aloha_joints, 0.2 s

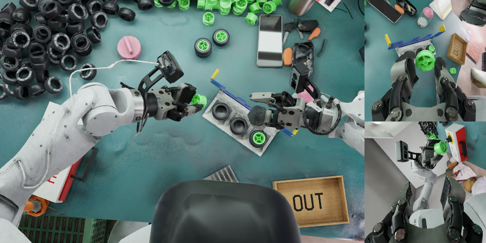R joints 26 -36 -61 -98 109 -18 50, 388 -113 288, 15 97 -17, -50 -8 -86, 55. L joints 56 -49 -44 -103 14 -16 -40, 403 18 228, 23 -86 -46, -76 -45 46, 31. Camera 167 31 1299, 17 1 -99, 7 -100 0
[0.970, -0.855, -0.767, -1.793, 0.250, -0.277, -0.691, 0.25, 0.448, -0.633, -1.057, -1.713, 1.910, -0.309, 0.877, 0.46]

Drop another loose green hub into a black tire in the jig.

[0.926, -0.927, -0.707, -1.785, 0.371, -0.167, -0.793, 0.00, 0.514, -0.613, -1.098, -1.700, 1.834, -0.294, 0.878, 0.46]
